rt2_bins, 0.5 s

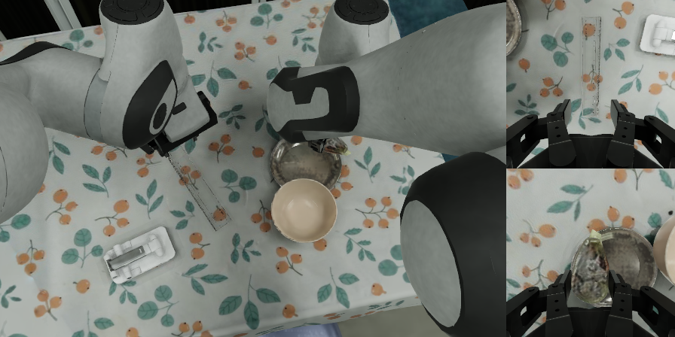R 521 -243 77, -3 1 -100, -77 64 3, 42. L 525 27 138, 0 -1 -100, -40 92 0, 48. Camera 132 -35 866, 40 -7 -91, -18 -98 0

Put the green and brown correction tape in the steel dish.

0 122 146 128 129 128 111 248 127 128 128 128 128 128 111
